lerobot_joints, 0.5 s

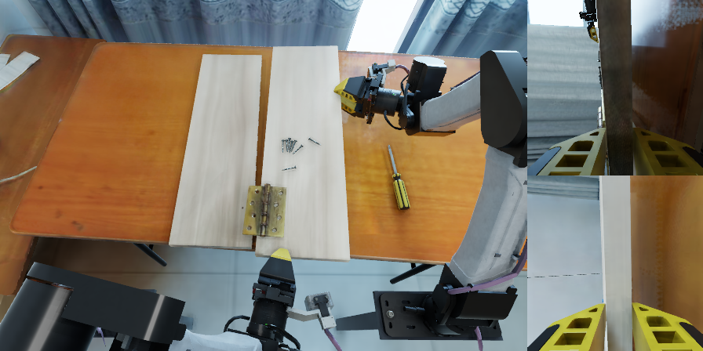R joints -2 129 63 40 -65 61, 475 -175 76, 41 89 -19, -1 -21 -98, 19. L joints -103 120 53 -16 -83 4, 91 -32 68, 96 -24 -13, -14 -3 -99, 19. Camera -32 -1 620, 46 1 -89, 1 -100 0
{"right_j1.pos": -1.8, "right_j2.pos": 129.3, "right_j3.pos": 63.2, "right_j4.pos": 39.5, "right_j5.pos": -64.6, "right_j6.pos": 61.4, "right_grip.pos": 20, "left_j1.pos": -102.7, "left_j2.pos": 120.1, "left_j3.pos": 52.9, "left_j4.pos": -15.6, "left_j5.pos": -82.5, "left_j6.pos": 4.1, "left_grip.pos": 20}

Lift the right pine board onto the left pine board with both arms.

{"right_j1.pos": 2.9, "right_j2.pos": 130.6, "right_j3.pos": 64.1, "right_j4.pos": 42.9, "right_j5.pos": -60.5, "right_j6.pos": 65.6, "right_grip.pos": 16, "left_j1.pos": -103.7, "left_j2.pos": 118.3, "left_j3.pos": 48.7, "left_j4.pos": -24.6, "left_j5.pos": -82.7, "left_j6.pos": -7.9, "left_grip.pos": 0}
